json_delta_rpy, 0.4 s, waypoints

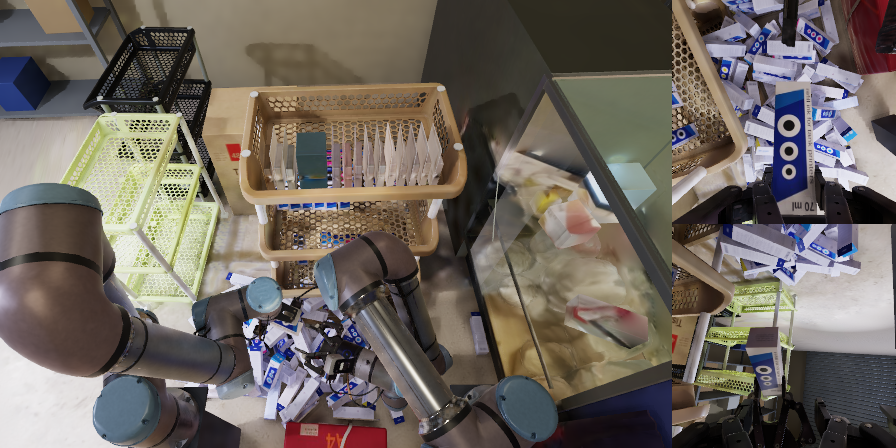R 212 73 -19, 42 89 -19, -91 41 -11, 63. L 285 178 -33, 21 14 -97, -92 35 -15, 41. Camera -114 -22 1028, 56 0 -83, -1 -100 -1

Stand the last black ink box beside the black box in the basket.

{"right": {"position": {"x": 126.7, "y": -7.5, "z": 7.7}, "rotation": {"roll": -9.5, "pitch": 24.5, "yaw": -14.8}}, "left": {"position": {"x": 0.1, "y": -0.1, "z": -0.2}, "grip": 0.01}}
